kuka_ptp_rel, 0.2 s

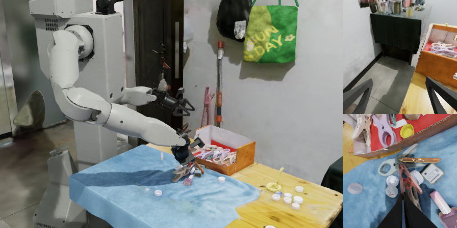R joints -61 -53 91 85 -65 -39 36, 561 -169 64, -5 61 -79, 75 -50 -43, 3. L joints -31 3 2 -127 3 25 0, 450 248 155, 95 2 -32, 1 -100 -1, 90. Camera 1060 -1711 889, -32 88 -34, 94 35 0

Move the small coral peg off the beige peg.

R: PTP_REL {A1 -0.90, A2 -0.79, A3 -0.22, A4 -0.43, A5 1.98, A6 2.65, A7 1.33}
R: GRIP(0.0)
L: GRIP(89.4)
